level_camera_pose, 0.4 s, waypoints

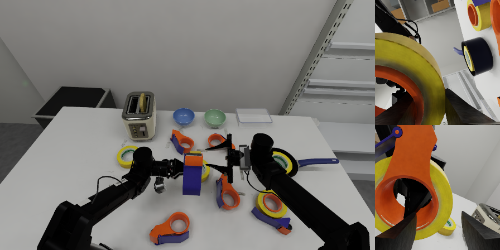R 84 540 365, -100 1 5, 4 -44 90, 49. L 25 594 342, 100 1 -6, 1 95 32, 27. Camera 802, 1 72 70, 100 -2 0
R521635341400501505504456590049 L506649336600501494501595532027

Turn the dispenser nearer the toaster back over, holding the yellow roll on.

R511636342400501506505458591050 L506648335600501493502595532000
